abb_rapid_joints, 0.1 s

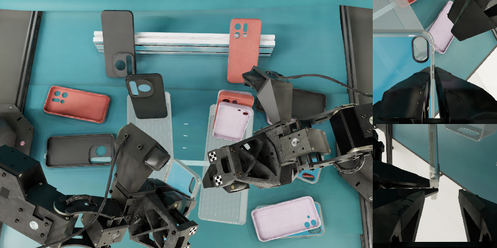R joints 12 -17 19 4 46 86, -96 -69 284, -17 66 -73, 17 -71 -68, 34. L joints -25 5 1 34 53 -99, -130 -21 255, 18 -68 -71, -55 -67 50, 2. Camera -158 -31 790, 28 3 -96, 4 -100 -2
T_ROB_R: MoveAbsJ [12.4,-17.0,18.6,3.7,45.7,86.4], vmax, fine, tool0;
T_ROB_R: g_MoveTo 33.5;
T_ROB_L: MoveAbsJ [-25.2,4.9,0.7,34.4,52.7,-99.3], vmax, fine, tool0;
T_ROB_L: g_MoveTo 2.0;

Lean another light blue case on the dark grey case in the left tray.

T_ROB_R: MoveAbsJ [12.8,-17.3,18.0,3.7,45.5,86.4], vmax, fine, tool0;
T_ROB_R: g_MoveTo 34.2;
T_ROB_L: MoveAbsJ [-25.6,6.3,0.6,34.3,52.5,-99.1], vmax, fine, tool0;
T_ROB_L: g_MoveTo 0.0;
